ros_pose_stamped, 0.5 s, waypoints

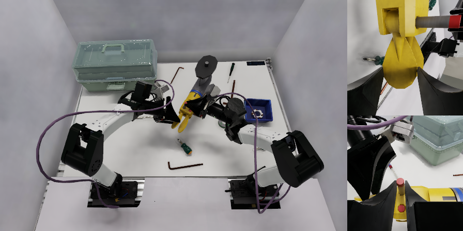R 309 -25 223, 46 88 8, 89 -46 -3, 12. L 265 35 156, 11 -84 -52, -31 -53 79, 52. Camera -167 25 946, 50 2 -87, -1 -100 -2
right_pose: {position: {x: 0.3091, y: -0.0246, z: 0.2229}, orientation: {x: -0.588, y: -0.341, z: -0.621, w: 0.390}}
right_gripper: {position: 0.0116}
left_pose: {position: {x: 0.2652, y: 0.0346, z: 0.1563}, orientation: {x: 0.866, y: -0.110, z: 0.125, w: 0.472}}
left_gripper: {position: 0.0517}

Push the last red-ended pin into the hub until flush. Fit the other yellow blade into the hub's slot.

right_pose: {position: {x: 0.3109, y: -0.0209, z: 0.2026}, orientation: {x: -0.589, y: -0.344, z: -0.620, w: 0.389}}
right_gripper: {position: 0.0000}
left_pose: {position: {x: 0.2655, y: 0.0346, z: 0.1562}, orientation: {x: 0.866, y: -0.110, z: 0.125, w: 0.472}}
left_gripper: {position: 0.0104}
